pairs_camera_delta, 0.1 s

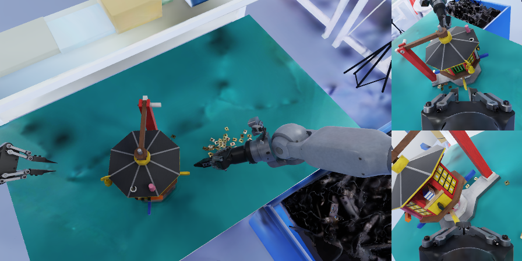R 2 108 861, -86 26 44, 32 -39 86, 0. L -361 91 691, 70 18 70, -11 98 -13, 19. Camera 906, 0 -45 -89

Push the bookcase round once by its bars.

R: position x=+0 y=+3 z=+3 rotation rx=-0.5 ry=-0.1 rz=+0.7 | L: position x=-3 y=+1 z=+2 rotation rx=-0.3 ry=+0.0 rz=-0.9 grip=-1
